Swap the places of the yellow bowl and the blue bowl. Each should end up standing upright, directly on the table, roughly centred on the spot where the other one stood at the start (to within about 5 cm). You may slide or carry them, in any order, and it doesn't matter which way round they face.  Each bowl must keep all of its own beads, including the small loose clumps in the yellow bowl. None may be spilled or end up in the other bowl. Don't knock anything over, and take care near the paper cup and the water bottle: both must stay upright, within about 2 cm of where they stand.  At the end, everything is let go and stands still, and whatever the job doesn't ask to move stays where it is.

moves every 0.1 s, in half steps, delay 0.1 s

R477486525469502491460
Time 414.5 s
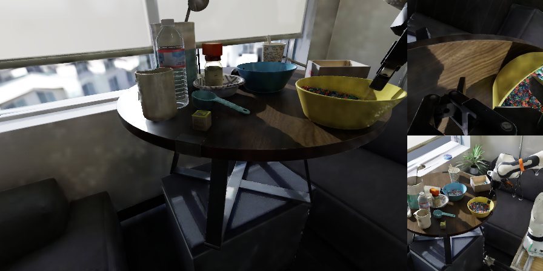C529 R587534351463593494440471426089e661433256

R454474551438504485460
R454474555441504486460
R462488558459502485468
R476506544477502487471
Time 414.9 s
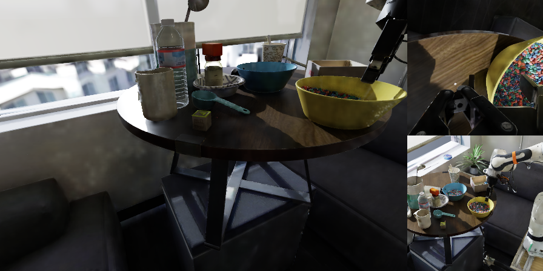C529 R583530355466590474438458434056e655429267

R485506519486500491481
R492496506492502497460
R496486500494502501463
R497486499496502502464
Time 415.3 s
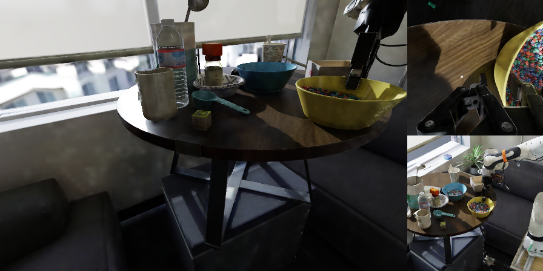C529 R581532357470590470436457436027e647427275

R497492499498502501473
R498498496498502501483
R498504496500500500492
R501496497500500500495
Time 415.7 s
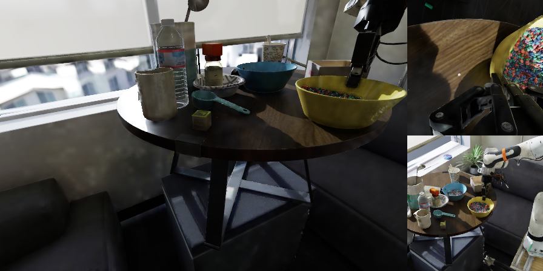C529 R581530357469590469436456437005e648427275

R501488497500500500495
R501468497500500500495
R501448497
R500450500
R500454500
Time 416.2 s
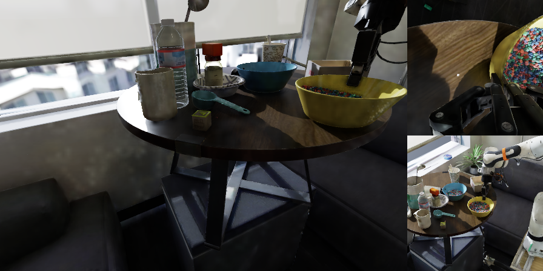C529 R581528357469589468436455438005e648427275

R500466500
R501474497
R501478497
R501478497
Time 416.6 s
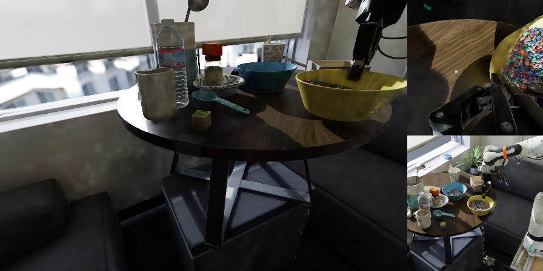C529 R581526357469590468436455438005e649427275

R501480497
R501484497
R499490498
hold
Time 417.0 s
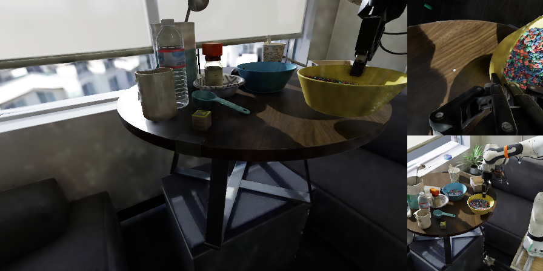C529 R581524357469590469436456437005e649427274

hold
R501506502
R503506501
R503506501
R501506502
R501506502
R501506502
R501506502
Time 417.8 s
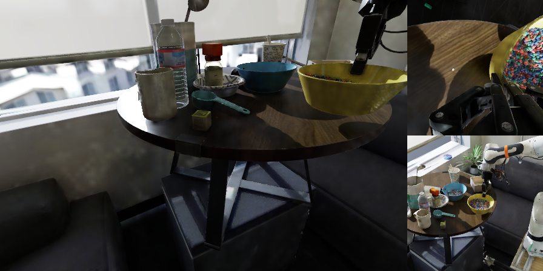C529 R581524357469590469436456437005e650427273

hold
hold
hold
hold
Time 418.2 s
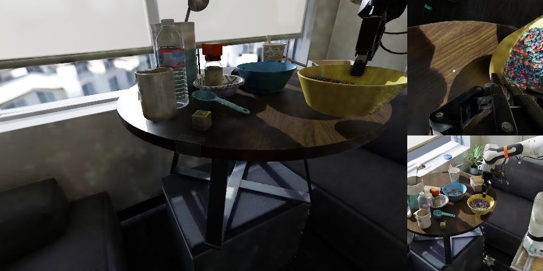C529 R581524357469590469436456437005e649427274

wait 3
R457494491
R418488481
R367484470
R329482465
R320488465
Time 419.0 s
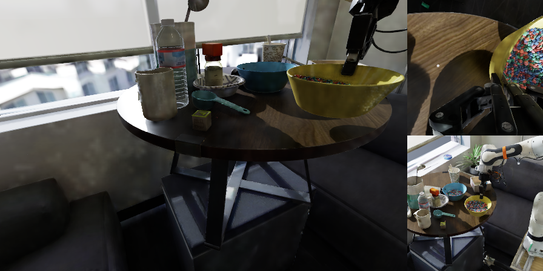C529 R568522352469590469437456436005e646427274

R322494470
R340512477
R354528483
R395548493
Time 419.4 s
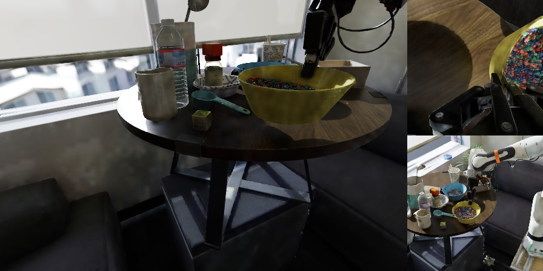C529 R544522346470590469437456436005e639426279

R429560503
R467548510
R489532514
R495512512
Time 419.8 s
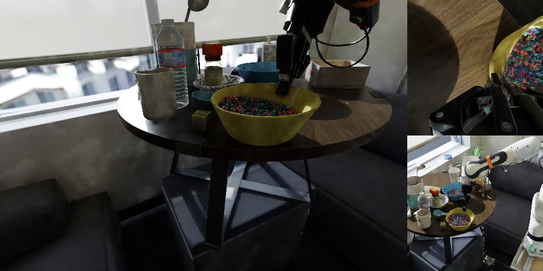C529 R537530345471590468436457437005e633426283

R497504511
R497506511
R497506511
R497506511
R497506511
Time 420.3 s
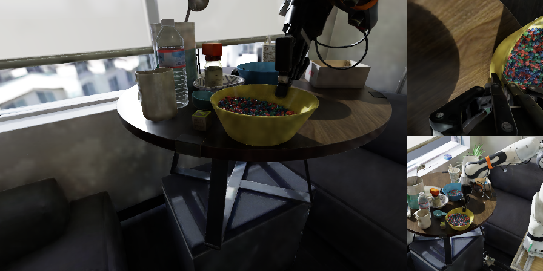C529 R537530346470590468435456437005e632427283

R497506508502500504539
R496506502502500504539
R496504497501500502537
R499506494502498499528
